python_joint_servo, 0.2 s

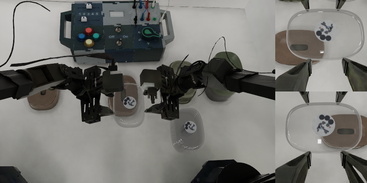R joints 18 6 48 55 39 -117, 250 -98 111, -1 55 -83, 100 1 0, 47. L joints -34 9 41 -58 34 103, 245 11 113, -2 -56 -83, -100 0 3, 48. Camera 4 -2 767, 39 -9 -92, -4 -100 8
right.servo_j([0.319, 0.100, 0.840, 0.959, 0.676, -2.049])
right.gripper.move(0.047)
left.servo_j([-0.585, 0.158, 0.713, -1.015, 0.592, 1.805])
left.gripper.move(0.048)

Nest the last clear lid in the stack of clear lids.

right.servo_j([0.067, 0.006, 0.992, 0.896, 0.792, -2.228])
left.servo_j([-0.842, 0.227, 0.578, -0.997, 0.487, 1.586])
left.gripper.move(0.049)
